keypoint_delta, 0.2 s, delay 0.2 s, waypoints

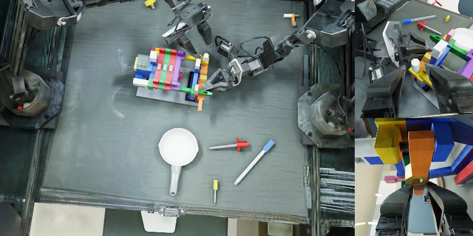R 82 941 311, -91 1 -41, 1 100 0, 18. L 79 886 399, 51 50 -71, -82 1 -58, 31. Camera 1031, 0 97 23, 100 0 0

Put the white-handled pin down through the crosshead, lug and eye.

R500500500500518500500482500 L497498505494499496502500500
